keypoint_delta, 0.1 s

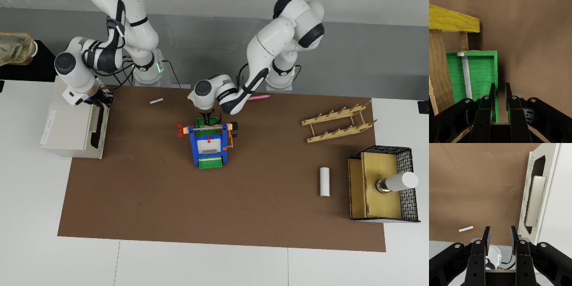R -479 1151 495, 0 100 0, -100 0 -3, 32. L -46 1401 533, -1 100 2, -8 -2 100, 17. Camera 1449, 0 96 27, 100 0 0

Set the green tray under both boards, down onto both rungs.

R500500500504500500495500500 L501498497500501492500500501
